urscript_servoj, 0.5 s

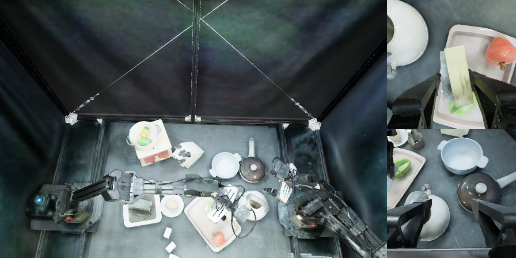R joints -57 -64 72 35 47 -46, 99 -297 137, 26 66 -70, 91 -42 -6, 59. L joints 3 44 -38 -14 66 41, -18 -145 92, -22 -32 -92, -82 57 -1, 35. Camera -222 1 1247, 44 0 -90, 2 -100 2
servoj([-1.0012, -1.1171, 1.2640, 0.6084, 0.8176, -0.8109]) # right
rq_move(0) # right
servoj([0.0518, 0.7699, -0.6710, -0.2522, 1.1445, 0.7084]) # left
rq_move(104) # left

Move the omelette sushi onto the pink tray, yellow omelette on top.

servoj([0.0232, 0.8600, -0.7689, -0.3389, 1.2232, 0.9480]) # left
rq_move(255) # left
